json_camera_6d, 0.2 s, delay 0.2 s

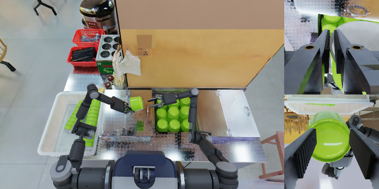R 59 68 1243, -96 26 12, 14 81 -57, 43. L -70 120 1219, 64 36 68, -13 -82 56, 6. Camera 1390, -1 -54 -84
{"right": {"position": [0.059, 0.068, 1.243], "rotation": [0.245, 0.526, 0.814, 0.145, 0.811, -0.567], "gripper": 0.043}, "left": {"position": [-0.070, 0.120, 1.219], "rotation": [-0.755, 0.444, 0.482, -0.125, -0.820, 0.558], "gripper": 0.006}}

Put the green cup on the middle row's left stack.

{"right": {"position": [0.032, 0.083, 1.211], "rotation": [0.274, 0.523, 0.807, 0.128, 0.812, -0.570], "gripper": 0.022}, "left": {"position": [-0.069, 0.120, 1.219], "rotation": [-0.755, 0.445, 0.482, -0.126, -0.820, 0.559], "gripper": 0.000}}
